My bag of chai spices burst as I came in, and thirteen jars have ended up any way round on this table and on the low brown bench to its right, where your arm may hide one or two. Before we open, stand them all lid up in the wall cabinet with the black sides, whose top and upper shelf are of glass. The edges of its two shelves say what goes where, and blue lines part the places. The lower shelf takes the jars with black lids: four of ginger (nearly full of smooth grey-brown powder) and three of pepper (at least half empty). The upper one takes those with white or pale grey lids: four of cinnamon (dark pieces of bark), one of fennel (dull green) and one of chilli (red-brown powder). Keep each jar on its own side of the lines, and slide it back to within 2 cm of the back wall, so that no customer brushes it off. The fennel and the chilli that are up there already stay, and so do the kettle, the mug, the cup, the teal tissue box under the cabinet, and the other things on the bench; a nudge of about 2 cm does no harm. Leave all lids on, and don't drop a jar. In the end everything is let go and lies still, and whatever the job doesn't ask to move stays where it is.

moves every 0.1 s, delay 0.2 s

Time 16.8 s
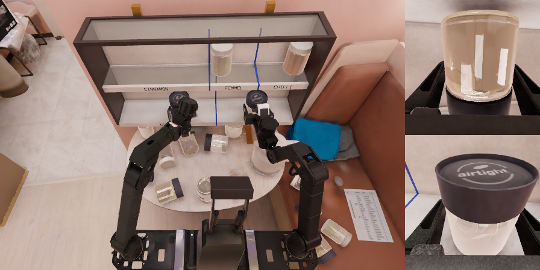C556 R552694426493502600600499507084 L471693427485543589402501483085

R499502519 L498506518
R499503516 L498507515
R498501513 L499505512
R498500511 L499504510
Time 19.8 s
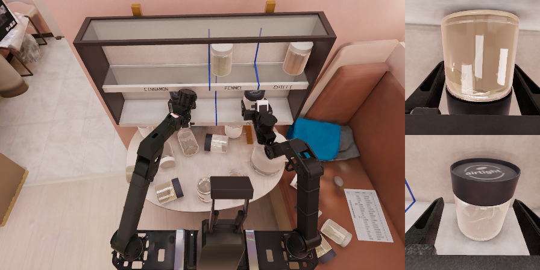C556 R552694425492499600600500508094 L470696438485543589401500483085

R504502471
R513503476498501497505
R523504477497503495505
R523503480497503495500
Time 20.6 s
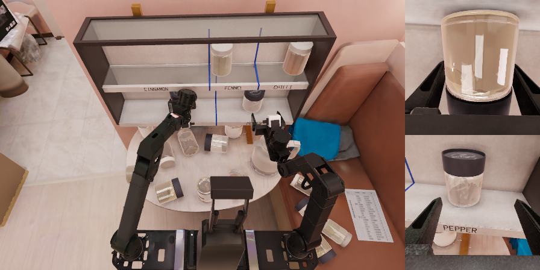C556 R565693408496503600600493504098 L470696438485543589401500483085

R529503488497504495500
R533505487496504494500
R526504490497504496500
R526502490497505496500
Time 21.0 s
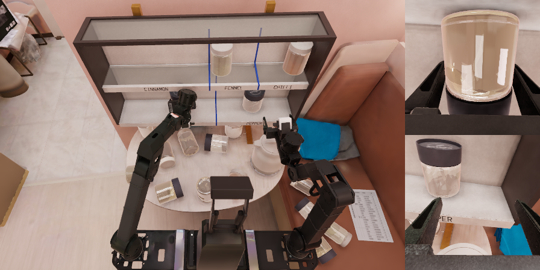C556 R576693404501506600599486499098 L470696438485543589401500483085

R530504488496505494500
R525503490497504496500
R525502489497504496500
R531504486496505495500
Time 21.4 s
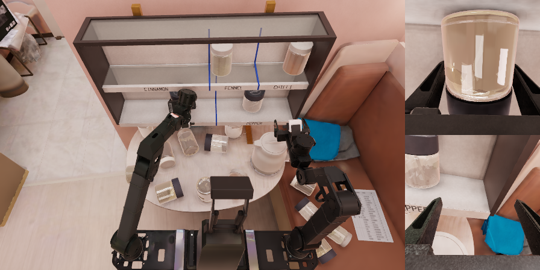C556 R587692400507508599598480494098 L470696438485543589401500483085

R525503489497505496500
R525503488497504496500
R529505485496504494500
R538504481496506494500
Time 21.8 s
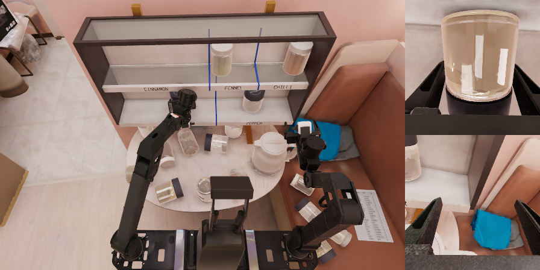C556 R597692396512511599596473491098 L470696438485543589401500483085

R528503486497505496500
R525505486496505496500 L500500500500501500514
R525507484495503495500 L500500500500501500510
R530510478494504494500 L501497495500500500508
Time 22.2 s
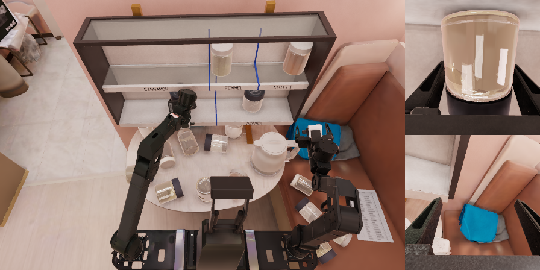C556 R606692391518512598594467487098 L470696438485543589401500483086

R532512476493505493500 L503497490
R530513476492505494500 L505497488
R527519476490503494500 L507493479
R525525476489502494500 L507490471
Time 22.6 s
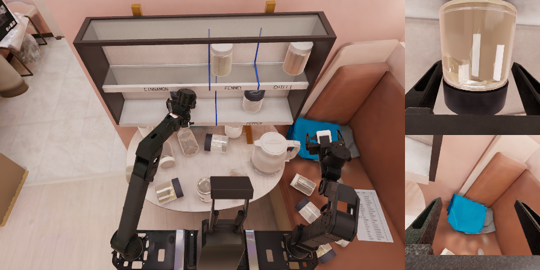C556 R617695383523518596589457486098 L470693436484542589402500483094

R520524481491502496500 L507490473
R515528485490501496500 L507489472
R512536487488500495500 L505490469
R509534489489500497500 L506493472
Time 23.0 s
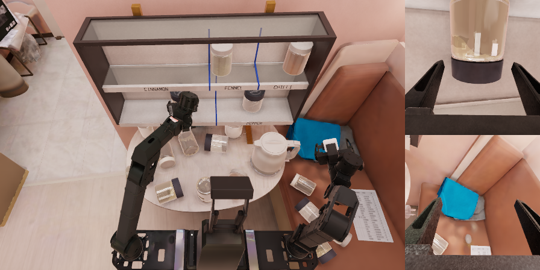C556 R625704376526528593584446493098 L472687425484542589402500482094

R506534491490499499500 L504496473498499497505
R505533493490498497500 L501501472497496495505
R504537492488498497500 L498509470495493494500
R502537491488498498500 L497513471494492492500
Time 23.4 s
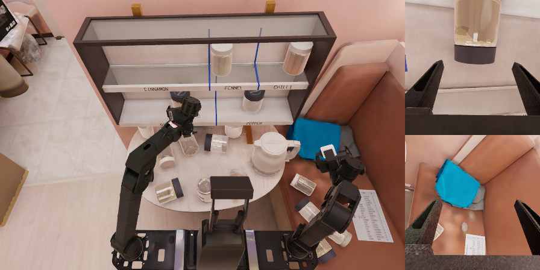C556 R628716373525539589581441503098 L473684414482544588403506477098

R501536490489498498500 L496518472494491491500
R501536490489498498500 L494520473494490490500
R500536488488498498500 L494520473494490490500
R500536487488498498500 L493519473494490490500
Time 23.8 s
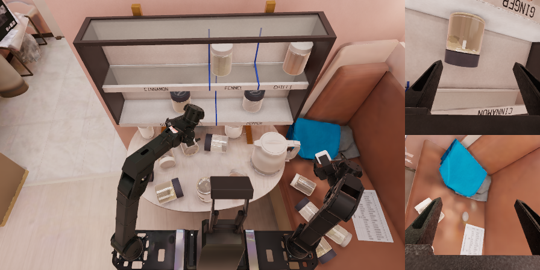C556 R628729371524549584577438515098 L471690403477553582410520462098

R500535486488498498500 L494520473494490490500
R500535484488498498500 L493520473494490489500
R500534483488498498500 L493521474493490490500
R500534483487498498500 L493521474493489490500
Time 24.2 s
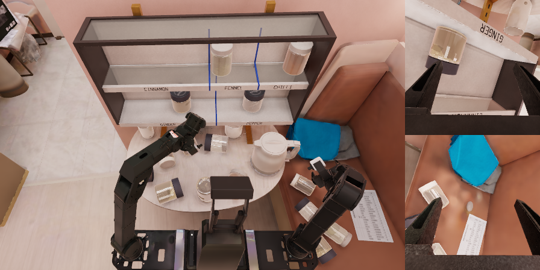C556 R628739367523559578573437526098 L468696395474560575420531448098

R499533483487498499500 L493521474493489490500
R499533483487497499500 L493521473493489489500
R500533483487497499500 L493520472493488489500
R500533483487498499500 L493520472493488490500
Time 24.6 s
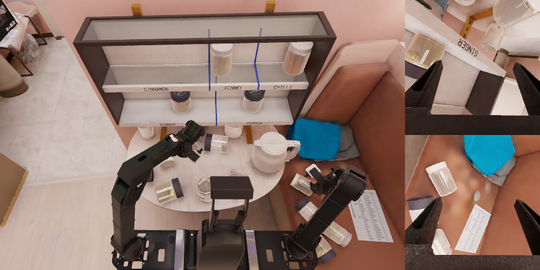C556 R628751362522569569569439539098 L465703385473570566438539432098

R500533484486497499500 L494520473493488490500
R499533484486496499500 L493519473493488490500
R499533485486496499500 L493519472493487490500
R499533485486496499500 L493519471492487490500
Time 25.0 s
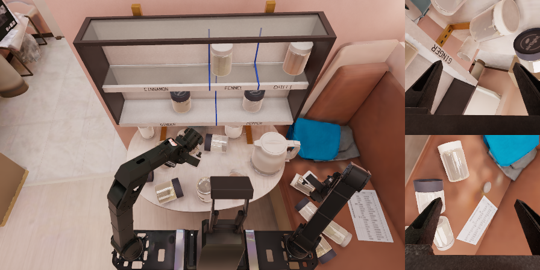C556 R629764355522581555564446554098 L463711374474580554463543418098

R499532486487496499500 L494519471492487490500
R500532486487496499500 L493518472493486490500
R500532486487496499500 L493518472492487491500
R500532486487495500500 L493518472492487490500
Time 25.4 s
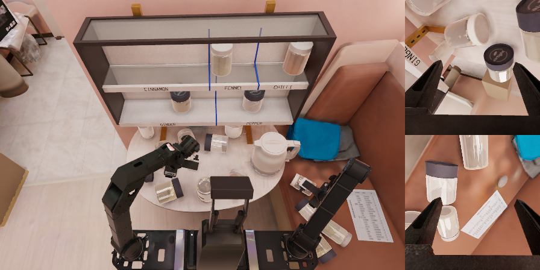C556 R629775351522588543560453565098 L461717365478587543485541410098

R500531486487495500500 L493518472492486490500
R501531486486496499500 L494517472493486490500
R500530486487496499500 L494516475493486491500
R499526488489496500500 L494514478494488493500
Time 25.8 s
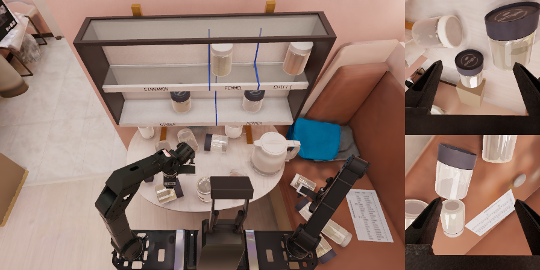C556 R631786346522593529555464575098 L459723354484594531510532406098

R499521489491497500500 L496511483495491495500
R499516492493497500500 L497508487496494496500
R498514493494497500500 L498506490497496497500
R499511493495498500500 L497505492498496498500
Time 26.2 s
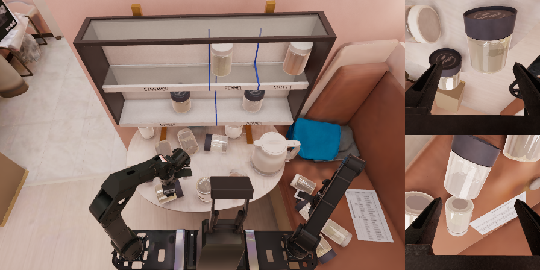C556 R631795342522596518551473582098 L458727347489597522526525407098

R499510494496498500500 L498505493498497498500
R499509494496498500500 L499505494498497498500
R499509494496499500500 L498504494498497498500
R499508495496499500500 L498504494498497498500
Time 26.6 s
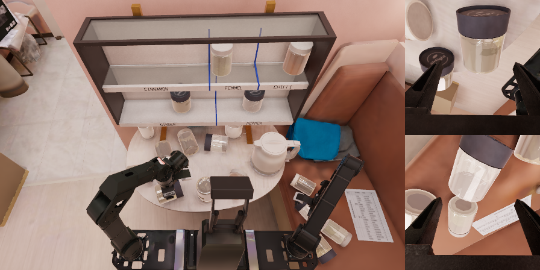C556 R631798341522596515549476584098 L458729345491597521530523407098

R498507495496498501500 L499503494498497498500
R498505496497499501500 L499503496
R498503496 L499502498
R499502497 L499502498
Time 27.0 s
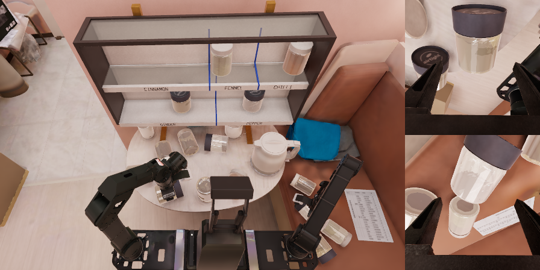C556 R631800340522597512548478585098 L457729343493598519534520408098

R498501497 L500501498
R498501497 L500501498
R498501497
R498501498
R499501498
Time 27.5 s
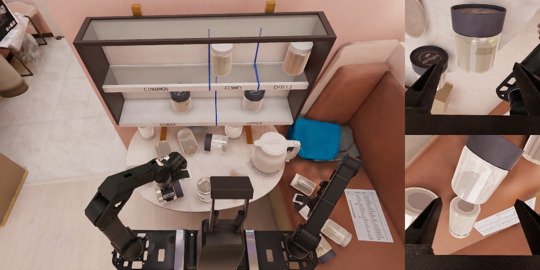C556 R631800340522597511548479585098 L457729343493598519534520408098

hold
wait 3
R500501501500504500500 L499510502
R499501502500507500500 L499520504
R499502505500512500500 L498527505
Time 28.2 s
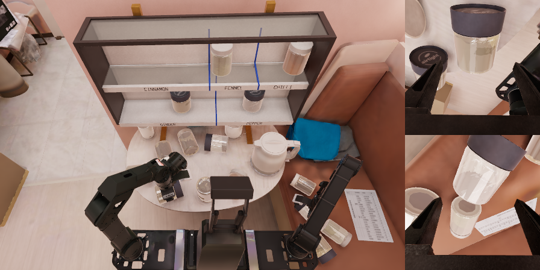C556 R631801339522597510551480583098 L457731343494598519535520408098

R499503507500516500500 L497531505
R499503509501517499500 L497531505
R500503510501518499500 L496531505
R500507509500515499500 L497527505
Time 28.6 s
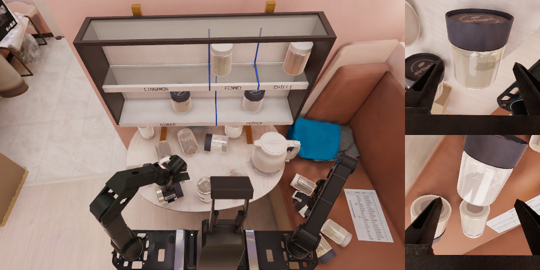C556 R630802340523597504568480571098 L457741345494598519535520409098

R502510508501511499500 L497524504
R504519505501505500500 L498514502500499501460
R506527501 L498506500499499501460
R508531501 L500501500499500500460
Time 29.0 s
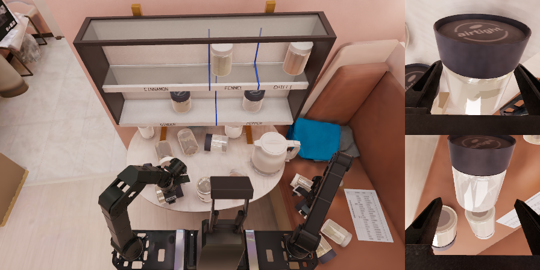C556 R631808342524597501579480558098 L456750347493598519535520409085

R510530501 L500501501500500500460
R509527501 L500493500500500500460
R508524501 L500484500500500500460
R505514502500500500460 L500473501
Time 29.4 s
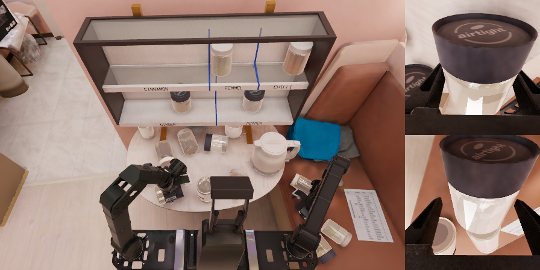C556 R633817342524597500579480558098 L456750347492598518535520408084

R503505502501501500460 L502465504
R501501502501500500460 L503467505
R501500502501500500460 L502473504
R500492501501500500460 L501484503
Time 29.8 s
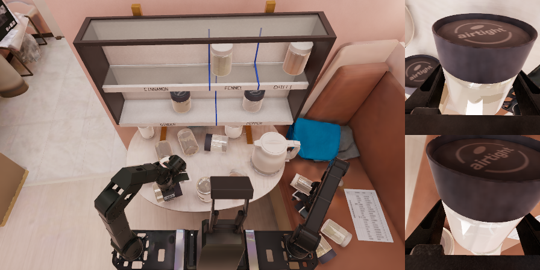C556 R634821342525597500579480558084 L456739346492598517535519408084

R500484501501500500460 L501493503
R501477501 L500497502
R502477502 L500498502
R502480501 L500498502
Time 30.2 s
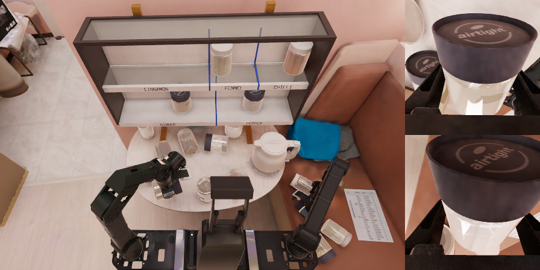C556 R634817343525597501579480558084 L456736346492598518535519408084

R501484500 L500498502
R500489500 L500498501
R500491500
R500491500
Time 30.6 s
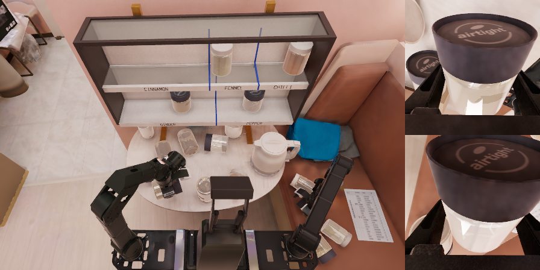C556 R635811343525597501579479558084 L456736347492598518535519409084

R501490500
R501490501
R501490501
R501492500
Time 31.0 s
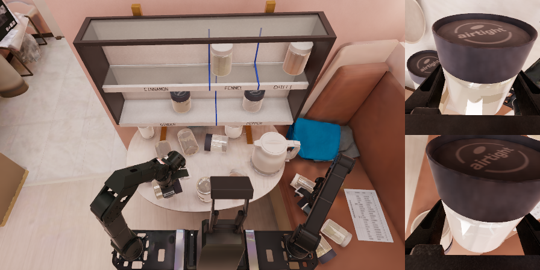C556 R635808343525597501579479558084 L456736347492598518535520409084

R501495501
R501498500
hold
hold
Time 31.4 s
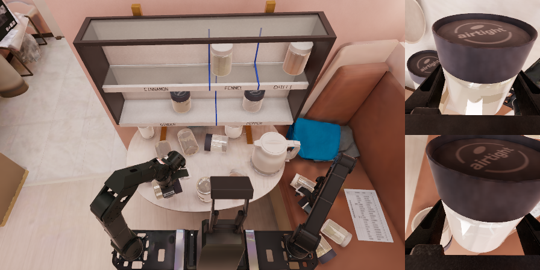C556 R635807343525597501579479558084 L456736347493598518535520409084

R498487505504502499490
R495474510507504499490
R493466515510504498490
R492464516511503498490
R490464514511504498490
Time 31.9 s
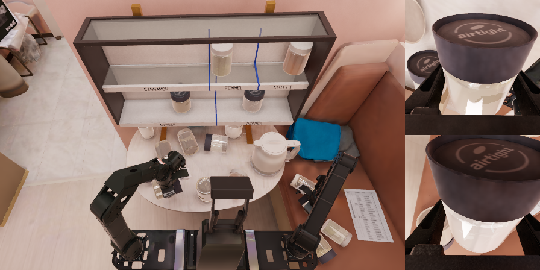C556 R633799346526596507582474552084 L456736347493598518535520409084

R494476509507503498490
R494476510508502498490
R492471511510503499490
R491463515512503498490
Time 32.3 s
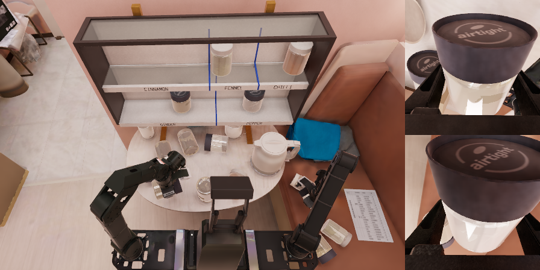C556 R630787350528594518584466543084 L456736347493598518535520409084

R494474511509502498490
R493475509509502498490
R492470509510504498490
R492462513513503497490
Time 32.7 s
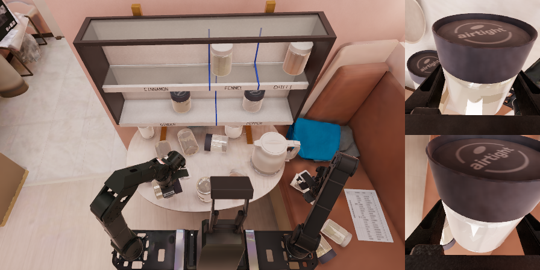C556 R628777353531591527585461535084 L456736347493598518535520409084

R495475509509501498490
R495477507508502498490 L499497503502499498490
R493471508511504499490 L497495505504497497490
R492462512514503497490 L497494506505496496490
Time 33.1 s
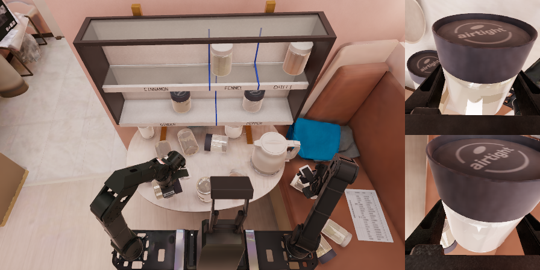C556 R625766356534586537586455525084 L456735347493598519536520409084

R493462511514503497490 L496492508507495495490
R493462509514503498490 L494489511509494493490
R494465508514502498490 L494488511510494493490
R494464508515502498490 L493488511510493493490
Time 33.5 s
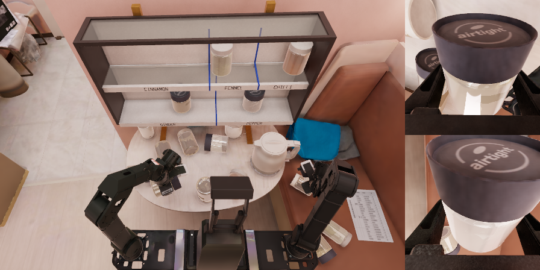C556 R622750360539576552586449510084 L454731351499596530544527414084

R494463507515503499490 L493488511510493492490
R495466506513503499490 L494489510509493493490
R496465505514502500490 L494488511510493493490
R495461506516502500490 L493487513511493492490
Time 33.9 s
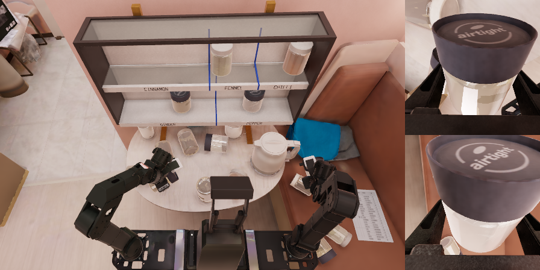C556 R620740361542567561586448499084 L451727355503591540554533422084

R496464506515502500490 L494488511510494493490
R495465505515501500490 L494489511509494494490
R493463505515501501490 L493488512510493493490
R493464505514501500490 L493489512510493493490
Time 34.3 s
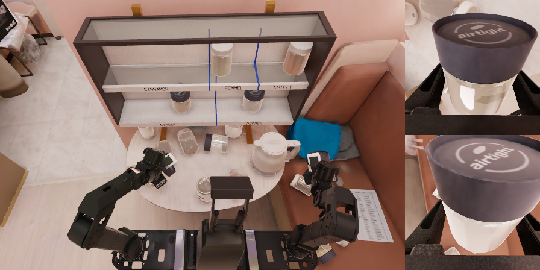C556 R618726362543554572586452485084 L448722360507584554564538433084

R490463505515499501490 L493489512510494493490
R488462505516499502490 L493489513510493492490
R488462505515499501490 L492489512510493493490
R485462507514498502490 L492489512510494493490
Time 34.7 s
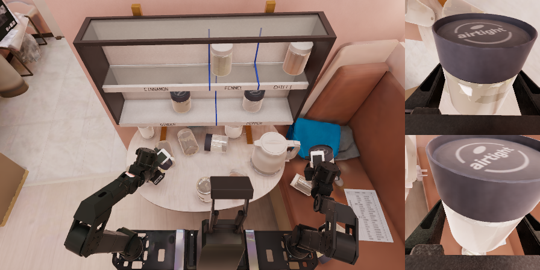C556 R615715363542543580587457477084 L446718364508576564573539444084

R482463509515496503490 L492489513510494493490
R482463510515496503490 L492489513510493493490
R480466514514496503490 L491489514511493492490
R477468518513494504490 L489488515512493492490
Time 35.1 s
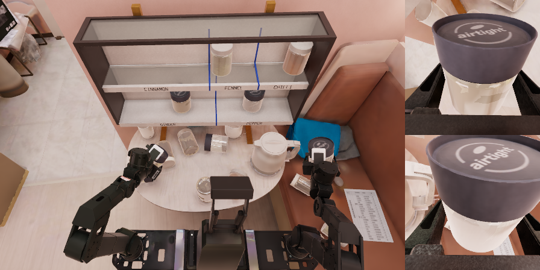C556 R609702365538530587590465472084 L442714369508566574581539457084

R479475516510494504490 L491490512510494494490
R481481517508495504490 L490488513511493493490
R479484519508495505490 L488485517513492491490
R477486522507494505490 L485483519515491490490
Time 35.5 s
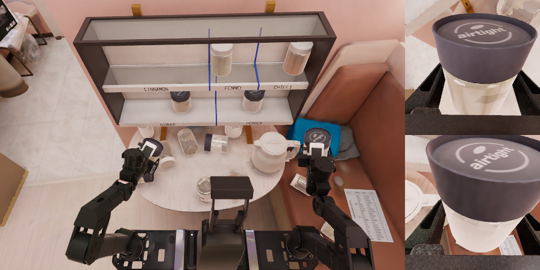C556 R602694371532520593593474474084 L439710374507554584589536470084

R476488523506494506490 L485485519515491490490
R476492523506495506490 L485486519514491490490
R475494523505495506490 L484486520514491490490
R475498523504494507490 L483484521515491489490
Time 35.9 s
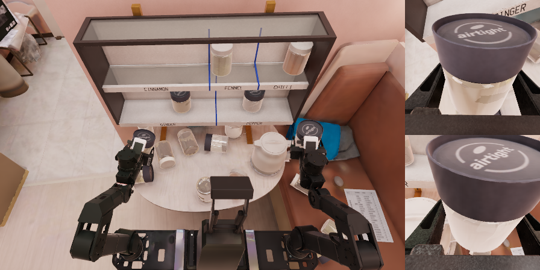C556 R593690379524515596596483479084 L432702381501535594596527489084

R476499524504494507490 L483485521514491489490
R477501524503495506490 L483485521514491490490
R477503524502495506490 L483485521515491491490
R478504528502495506490 L485488526513493492490
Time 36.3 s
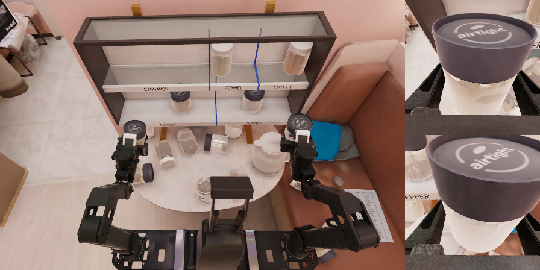C556 R583692389515515598599493486084 L425695391491514599599510508084

R480504532502496505490 L487492531511495493490
R487503536502497503490 L492495536507497496490
R494502539502498502490 L495499538503498499490
R499500540 L497500539502499499490
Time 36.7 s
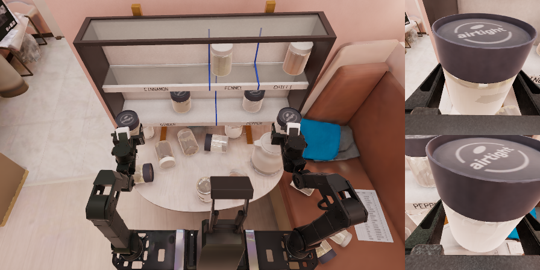C556 R577695399510515598600498491084 L420693401485504599599502515084

R501497528 L498499527
R501497528 L499501527
R502497533 L499501533
R502499531 L499500530
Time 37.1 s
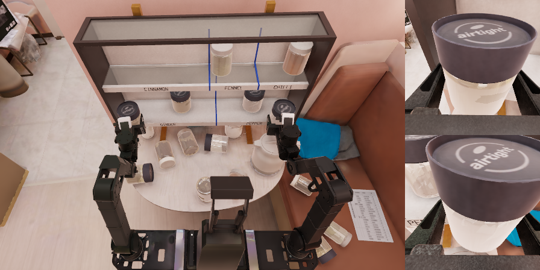C556 R577697411509515598600499491084 L419694413483503599599501517084

R502501532 L498502531
R502498533 L498500531
R502496525 L499498524
R502498520 L499500520
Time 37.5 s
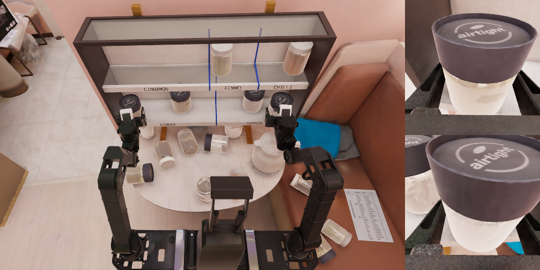C556 R577698423509515598600499491084 L418696425483503598599501517084

R501497519 L500501519
R502498519 L500502518
R501499516 L500502515
R501497513 L500499512
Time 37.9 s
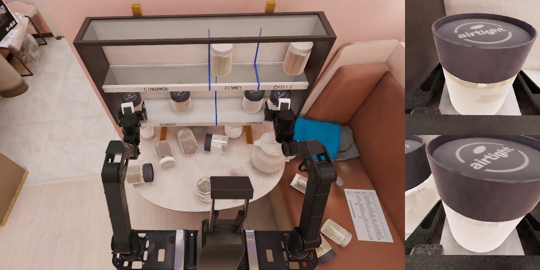C556 R578700430509515598600499491084 L418697432483503598599501517084

R500496510 L500499510
R501497509 L500499509
R501497509 L500500508
R501497509 L500500508
